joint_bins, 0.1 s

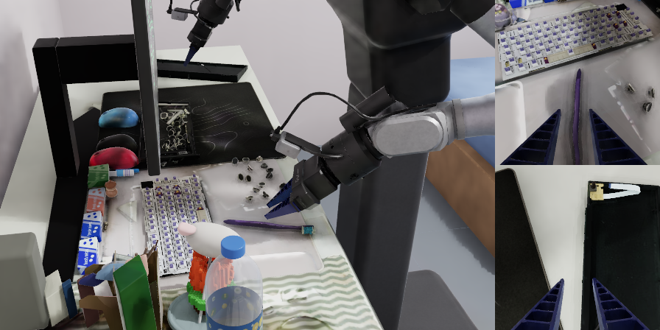R joints -40 -89 94 -59 -11 -18 19, 314 -670 60, 52 -16 -84, -31 -95 -2, 36. L joints 40 20 -27 -129 -9 27 82, 232 137 47, 74 -24 -63, -31 -95 -1, 37. Camera 444 1051 688, -16 -85 -50, -98 18 0

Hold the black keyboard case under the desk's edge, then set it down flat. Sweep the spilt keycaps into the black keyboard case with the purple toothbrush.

125 130 132 133 130 125 133 88 128 128 128 128 128 128 128 88
